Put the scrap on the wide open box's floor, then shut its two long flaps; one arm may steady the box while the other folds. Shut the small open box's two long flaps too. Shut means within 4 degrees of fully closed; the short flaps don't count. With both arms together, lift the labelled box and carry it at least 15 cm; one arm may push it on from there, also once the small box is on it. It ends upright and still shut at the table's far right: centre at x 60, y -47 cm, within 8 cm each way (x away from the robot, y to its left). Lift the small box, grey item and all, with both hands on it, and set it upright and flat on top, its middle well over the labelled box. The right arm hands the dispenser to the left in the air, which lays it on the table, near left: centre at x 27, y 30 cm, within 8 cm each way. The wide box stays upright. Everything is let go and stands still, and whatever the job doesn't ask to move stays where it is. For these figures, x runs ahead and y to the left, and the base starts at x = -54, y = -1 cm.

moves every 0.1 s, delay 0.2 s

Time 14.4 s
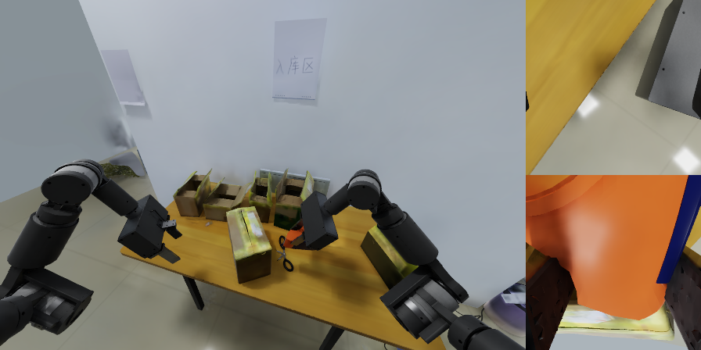C532 R527626346452586518494517402041e597602292 L439621331540591507530494405085e381600290 E500532

R452473502517498510490 L558484516515516486490
R464485501513499507490 L557485516517515487500
R477495500509499504490 L556485516518514487500
R490499500504499501490e504500500 L554486515517512488500
R498499500e508495504 L552486515517511489500
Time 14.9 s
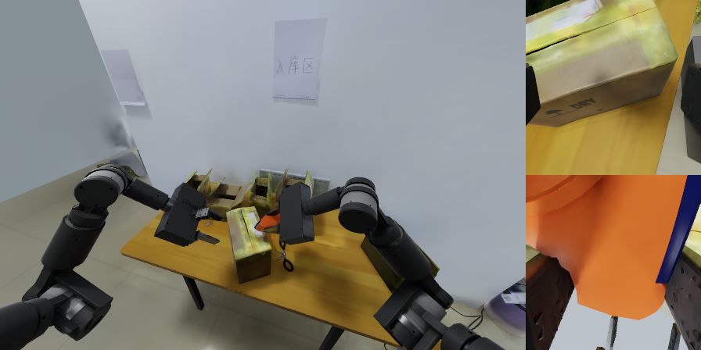C532 R505611347439570538492542410041e590605289 L470612341566574517502521402074e392604291 E500532

L537489511513507492500
L521494506508504496500
L509498503503502498500
L502499500
hold
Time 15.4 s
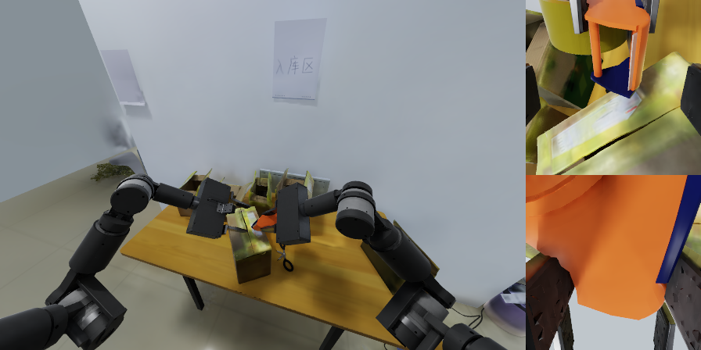C532 R504611347439569539492544410041e591605290 L490607347578559522492544411073e400608290 E500532

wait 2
L503502500
L506505500500499498500
L511510501500498496500
L516515501499498495500
L517514502499499497500
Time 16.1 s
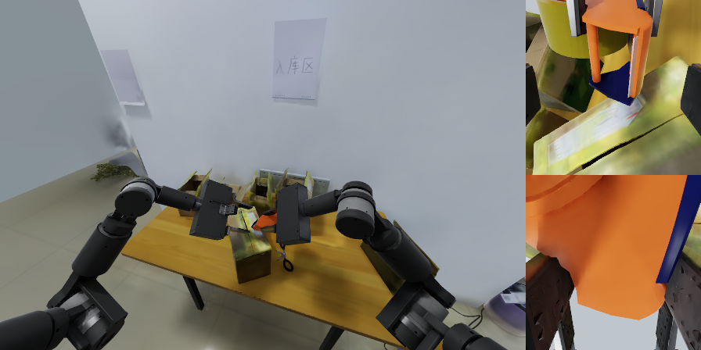C532 R504611347439569539492544410041e591605290 L492609347579556523494544410073e402610289 E500532

L517511503
L516509504
L514509504
L510506503e497497503
L506503501e494496503
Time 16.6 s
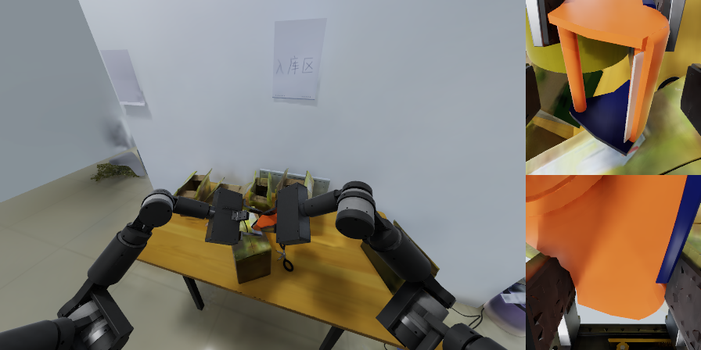C532 R504611347439569539492544410041e591605290 L501615349581554523497543410073e406613286 E500532

L502502501500500500460
L501500500500501500460
L500499500500500500460
L500499499500500500460
L500500500500500500460
